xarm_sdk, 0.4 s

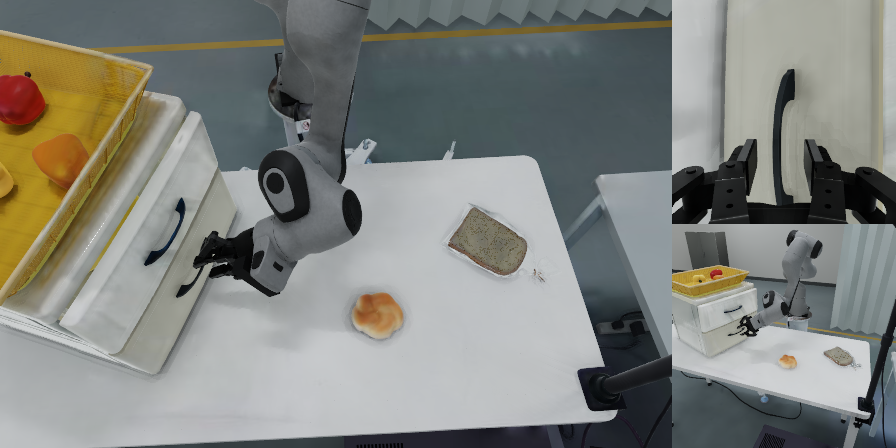R 554 -262 110, -11 -83 -55, -25 -51 82, 33. Camera 939 -54 862, -50 5 -87, 16 99 -3
arm.set_servo_cartesian([554.4, -261.9, 110.1, 123.5, -8.5, -13.3])
arm.set_gripper_position(332)

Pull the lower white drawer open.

arm.set_servo_cartesian([551.4, -263.0, 107.5, 123.7, -8.4, -13.2])
arm.set_gripper_position(333)
